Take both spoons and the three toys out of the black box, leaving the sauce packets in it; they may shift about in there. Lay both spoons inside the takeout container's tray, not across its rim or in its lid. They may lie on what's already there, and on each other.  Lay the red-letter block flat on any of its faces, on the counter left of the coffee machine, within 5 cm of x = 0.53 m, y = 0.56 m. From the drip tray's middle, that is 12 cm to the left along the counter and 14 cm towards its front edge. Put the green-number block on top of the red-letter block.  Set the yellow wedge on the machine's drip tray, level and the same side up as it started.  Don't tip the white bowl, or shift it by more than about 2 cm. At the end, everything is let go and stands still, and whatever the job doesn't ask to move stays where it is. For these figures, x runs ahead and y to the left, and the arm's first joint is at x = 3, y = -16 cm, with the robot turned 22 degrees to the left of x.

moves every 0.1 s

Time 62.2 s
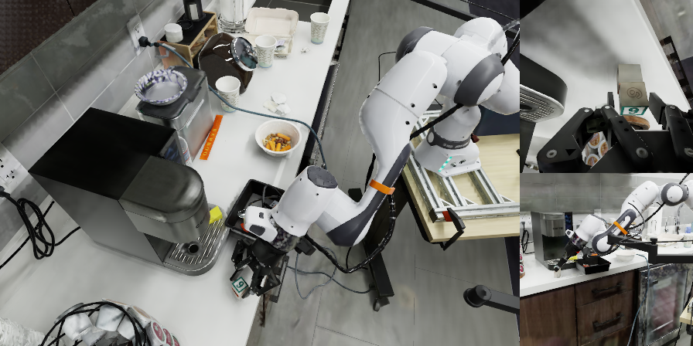C552 R491695314450578463559500419048e604599402

hold
R502490502
R504480504
R512461516500501499500
R521444529501502498500
R534453555504507493500
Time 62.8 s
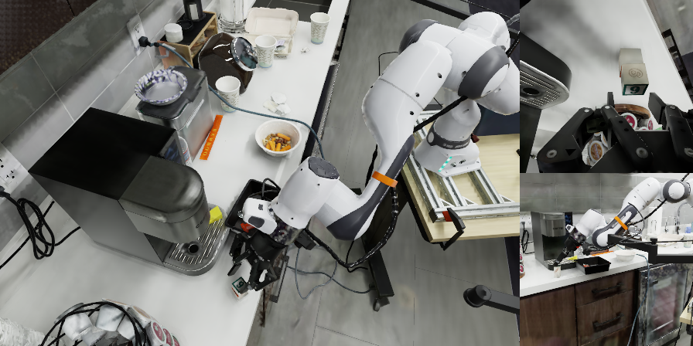C552 R491686316449578463558499419048e606595404

R547470578506512488500
R553490595507518483474
R555502604508522480474
R552507605508525478477
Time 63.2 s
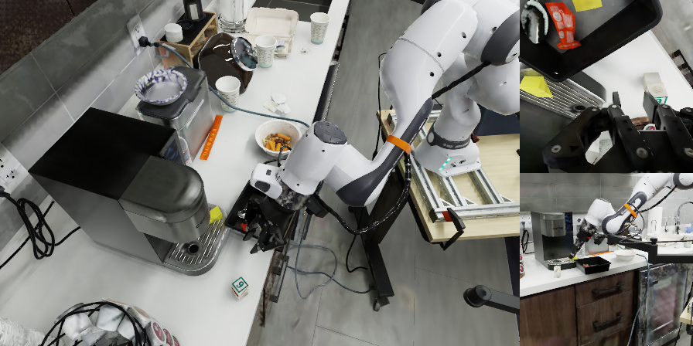C552 R499682339457587478546500411030e614581412

R549506602507527477487
R543504588506525479500
R538502576504523482500
R531501555503518487500
